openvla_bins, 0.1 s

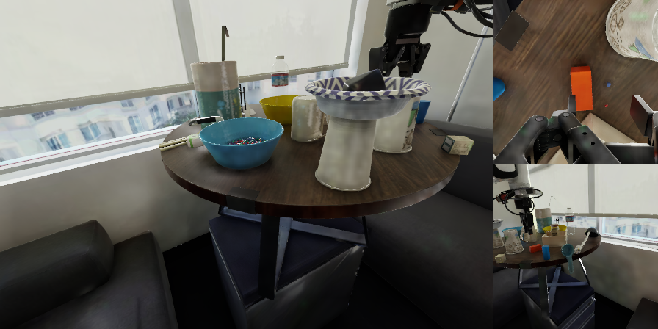R 344 -176 478, 7 89 46, -96 18 -21, 58. Camera 196, -7 -88 -47

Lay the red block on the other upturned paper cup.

129 130 130 128 127 127 168
